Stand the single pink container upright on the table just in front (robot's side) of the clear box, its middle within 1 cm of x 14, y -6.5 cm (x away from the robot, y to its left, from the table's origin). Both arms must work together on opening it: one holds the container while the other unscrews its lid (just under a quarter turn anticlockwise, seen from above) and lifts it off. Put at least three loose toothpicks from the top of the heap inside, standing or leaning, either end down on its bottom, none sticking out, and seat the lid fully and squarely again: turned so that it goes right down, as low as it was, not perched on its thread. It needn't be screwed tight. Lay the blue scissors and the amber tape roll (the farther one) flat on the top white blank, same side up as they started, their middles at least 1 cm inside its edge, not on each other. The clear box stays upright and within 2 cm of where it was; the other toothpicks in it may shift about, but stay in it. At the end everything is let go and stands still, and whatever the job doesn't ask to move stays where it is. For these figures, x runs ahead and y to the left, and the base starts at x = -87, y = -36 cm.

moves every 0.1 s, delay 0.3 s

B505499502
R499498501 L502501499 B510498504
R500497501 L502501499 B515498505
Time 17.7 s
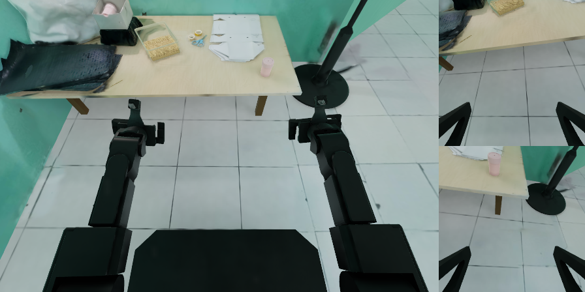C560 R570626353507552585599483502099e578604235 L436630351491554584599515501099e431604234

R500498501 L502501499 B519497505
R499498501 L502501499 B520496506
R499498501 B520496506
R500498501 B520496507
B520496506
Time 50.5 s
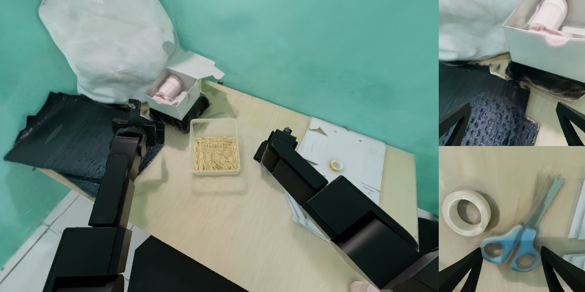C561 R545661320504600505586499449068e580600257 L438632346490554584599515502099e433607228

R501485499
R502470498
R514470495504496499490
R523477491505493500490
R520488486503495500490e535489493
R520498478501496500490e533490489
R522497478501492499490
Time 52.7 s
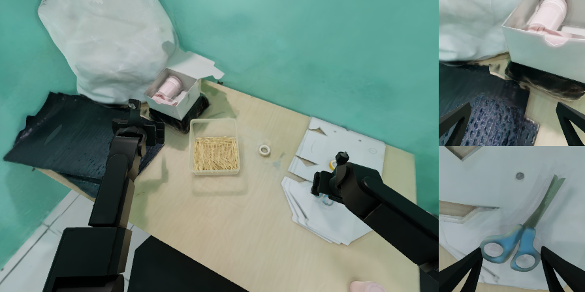C561 R583653292502600506595500468068e621583231 L438632346490554584599515502099e433607228

R502503495
R500506497
R501509496500499500490
R501511494
R501511493
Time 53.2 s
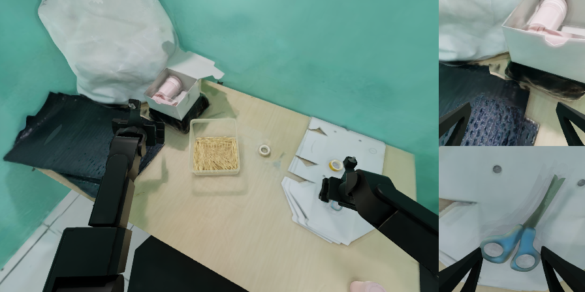C561 R588654288503600506595499470068e625580228 L438632346490554584599515502099e433607228

R499511494
R499510494
R499508495
R498505495
R497504495
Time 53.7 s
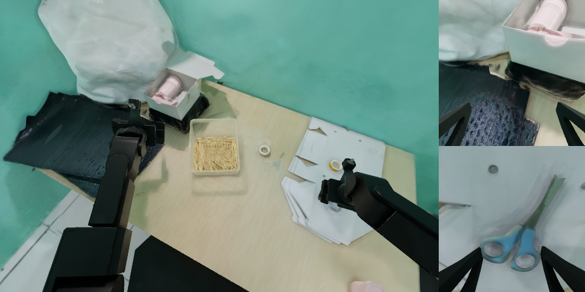C561 R589657288503600507596499471068e624581227 L438632346490554584599515502099e433607228

R497503496
R497503496
R497503496
R498502496
R499502497
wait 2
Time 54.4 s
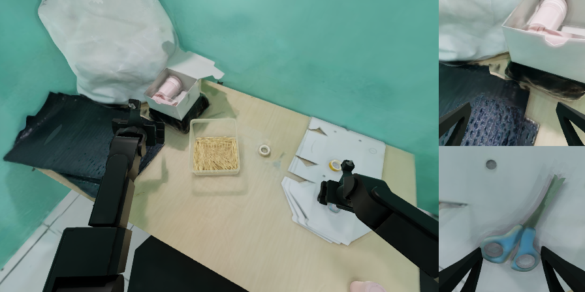C561 R589659287503600506596499471068e624581227 L438632346490554584599515502099e433607228

hold
R500500500500500500522
R500500500500500500522
R500500500500500500517
hold
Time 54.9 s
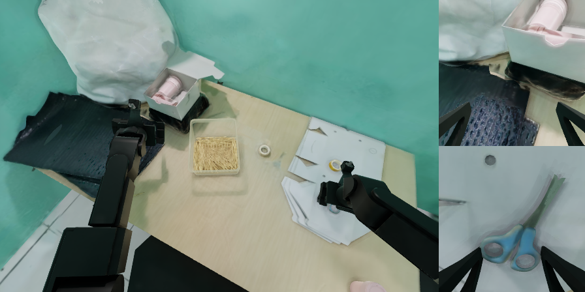C561 R589659287503600506596499471070e623581227 L438632346490554584599515502099e433607228

hold
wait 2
R500481499
R501462498501499500500
R500456492508493501491
R503461483512489500491
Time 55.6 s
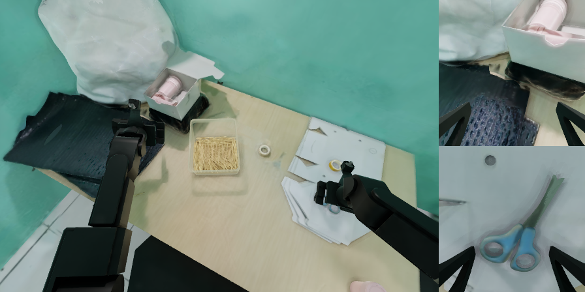C561 R589658286503600505595499470088e624580226 L438632346490554584599515502099e433607228

R501473466511487500495
R499478465512487501500
R499482474509491501500
R500483474509490501500
R499481475513488501500
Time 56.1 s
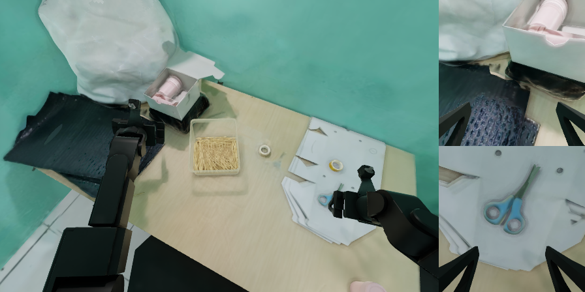C561 R590645277501598520598502482079e632569215 L438632346490554584599515502099e433607228

R503486471506491500500e510468477
R500489472507490501500e508470480
R501486477514489500500
R502492471506491499500
R500495471506490500500
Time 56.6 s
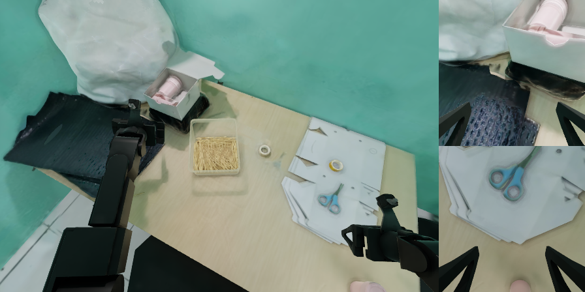C561 R591639263494593536600506499079e638554201 L438632346490554584599515502099e433607228

R501491479514488500500
R505499472506491499500
R505504471504492499500
R506501479509490498500
R507505471506491498500
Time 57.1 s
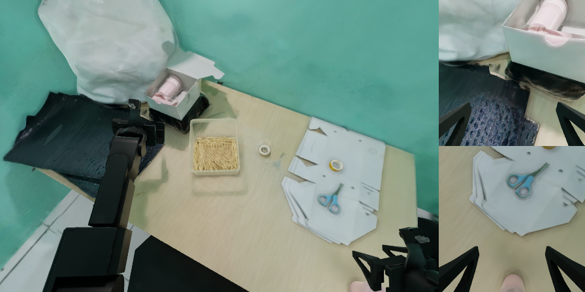C561 R591635250485584552598506517079e641540194 L438632346490554584599515502099e433607228

R506506482502495499500
R504505486501496499500
R501502487504494499500
R502504482502494499500
R502505483501496500500
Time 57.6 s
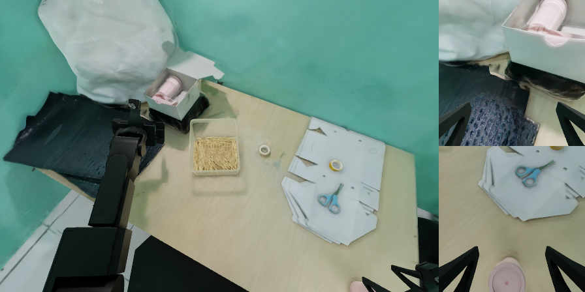C561 R593635241479577561596503529079e641535192 L438632346490554584599515502099e433607228

R501503487502496500500
R500503488501496499500
R500504488501497499500
R499503489502497500500
R500503489
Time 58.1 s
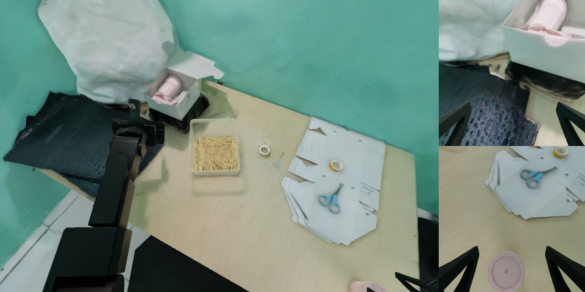C561 R593635237475572564593500536079e641534191 L438632346490554584599515502099e433607228

R499503491
R498502494
R498501496
R498501496
R498501496
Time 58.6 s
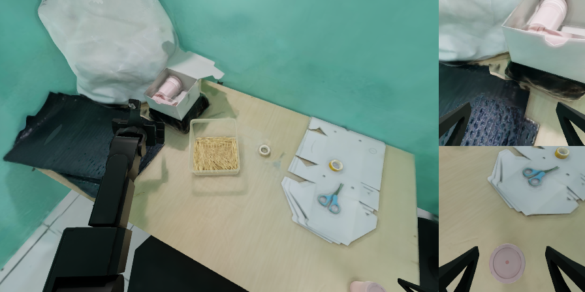C561 R594636234474571565592499538079e641534191 L438632346490554584599515502099e433607228

R498502497
R499501497
hold
hold
hold
R499508498
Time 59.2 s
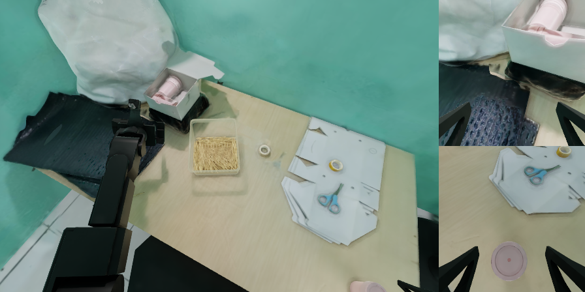C561 R594636233473571565592499539079e641534190 L438632346490554584599515502099e433607228

R499514497
R500516499
R501509504
R501507504
R500507504
R501508505
R501508505
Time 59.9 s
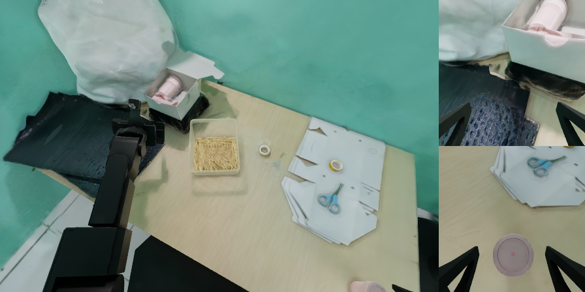C561 R593641230473572564592500539079e639538188 L438632346490554584599515502099e433607228

R500508505
R500508504
R500505504
R501503504
R500501505
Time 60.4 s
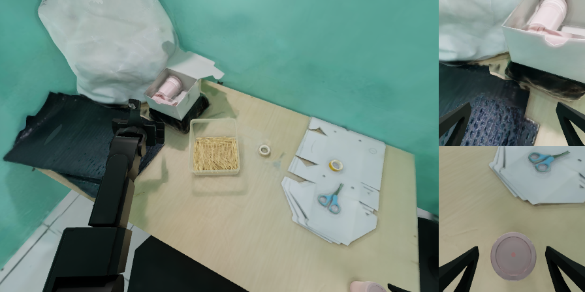C561 R593644230473572564592500539079e638541187 L438632346490554584599515502099e433607228

R499500505
R499500505
R499500506
R500500504
R500500502
hold
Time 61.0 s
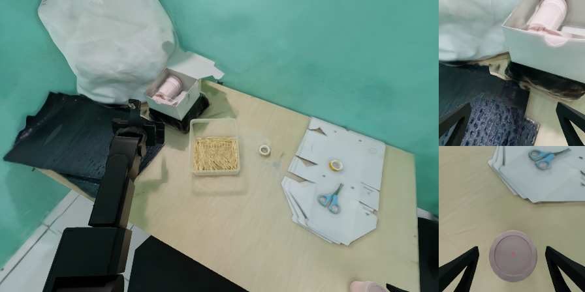C561 R593645231473572564592500539079e638542187 L438632346490554584599515502099e433607228

hold
R500500501500499500460
R500500501500499500460
R500500501500499500471
R501500500500499500484
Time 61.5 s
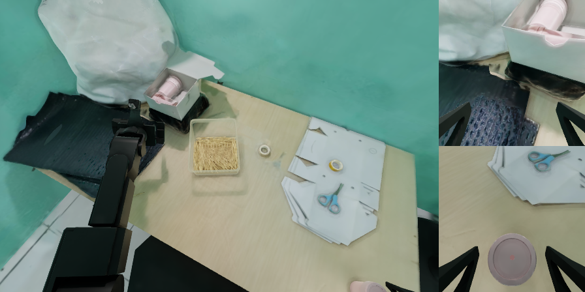C561 R593645231473572564592500539072e638542187 L438632346490554584599515502099e433607228

R501500500500500500485
R500500500500500500485
R499492500 L507502487501505499473
R498484501 L515505474502509497473
R495477501500498501490 L516509463501511497486
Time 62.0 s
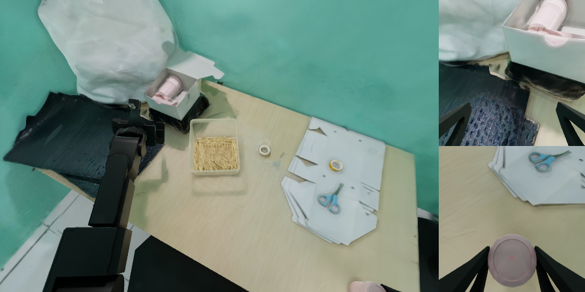C561 R593645231472571564592500539052e638542187 L438632346490554584599515502099e433607227

R494482503 L509507475500507499500
R485488510501497501490 L509501479502507499500
R477492515501495501490 L516498476504510498500
R469489520502494503490 L517503466502511498500
R477491515502497502490 L511509473499507498500
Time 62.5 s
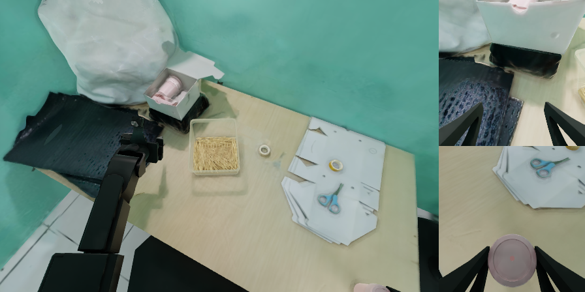C561 R592641231472572563591499542052e640538189 L444635335503552585599511489071e431606216

R474493514502496502490 L511504478500508499500
R468496515500493502490 L516500476503511498500
R461494523502493504490 L516502467503511498500
R472492516503496503490 L511509472499507498500
R473493514502496503490 L512506476500507498500
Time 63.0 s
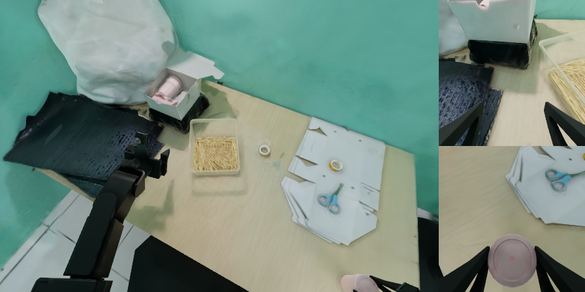C561 R583640236467574559586498551052e639542191 L452636324519548586596508474071e427604207

R467496513500493502490 L516501475503510497500
R461493522502493503490 L517504467502512497500
R472492517502496504490 L511508473499508499500
R472493514501496504490 L511506476500507499500
R469496514500493502490 L517502473502510497500
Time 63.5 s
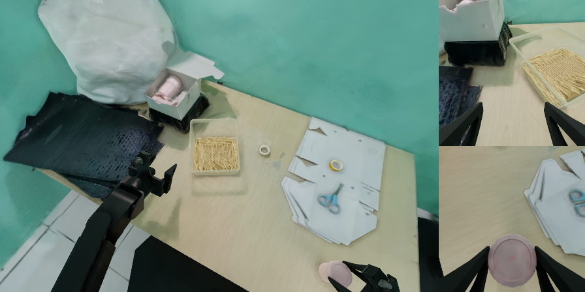C561 R570640243460573555579498561052e637550193 L460637311535542584591505459071e422600199

R460492523503493503490 L518506465501512498500
R473491516503496503490e491518500 L510508474499508500500
R472492513502495504490 L510506476500508499500
R470495513500493501490 L515504472502510498500
R464492524502493502490 L517509464501512499500
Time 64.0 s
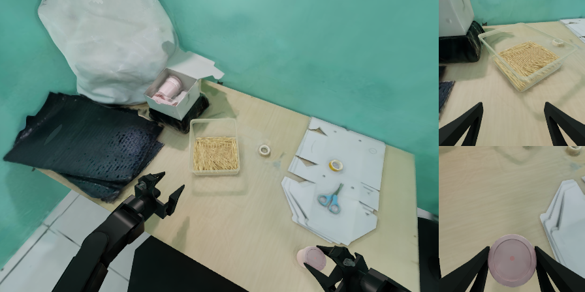C561 R557640251453573550572499569052e634560196 L467640298549539578584502446071e418596192

R473491517503496503490 L511509473499508499500
R474492513502496503490 L510508476499507499500
R469495512500493502490 L513507472502510498500
R462492521502492503490 L517512462500512498500
R476494517502496502490 L509513471498507500500
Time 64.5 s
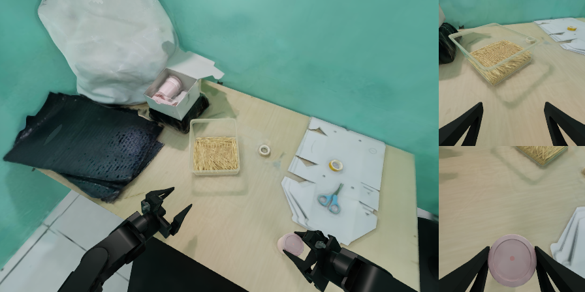C561 R545640257448573545564499576052e629570200 L474641286562534571575501434071e414593189

R476496512501495502490 L510511474499507500500
R471500511500492501490 L515509471501510498500
R464498521501493502490 L517512464500512498500
R466498522501493501490 L519516473498509500500
R466499517500492501490 L521517485498507500500
